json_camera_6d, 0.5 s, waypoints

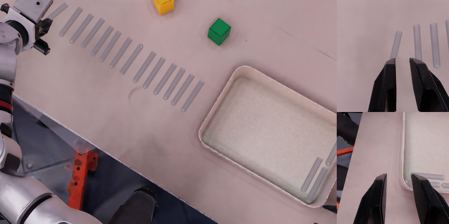R 259 175 806, -64 -24 73, 45 -89 10, 28. L -237 -179 937, 26 -43 87, 83 55 3, 16. Camera 922, 0 -26 -97
{"right": {"position": [0.259, 0.175, 0.806], "rotation": [-0.624, -0.394, -0.675, 0.452, -0.886, 0.099], "gripper": 0.028}, "left": {"position": [-0.237, -0.179, 0.937], "rotation": [0.492, -0.716, -0.496, 0.833, 0.553, 0.027], "gripper": 0.016}}

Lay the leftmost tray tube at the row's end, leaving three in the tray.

{"right": {"position": [0.259, 0.175, 0.806], "rotation": [-0.624, -0.394, -0.675, 0.453, -0.886, 0.099], "gripper": 0.028}, "left": {"position": [-0.247, -0.183, 0.988], "rotation": [0.664, -0.613, -0.427, 0.735, 0.640, 0.224], "gripper": 0.028}}
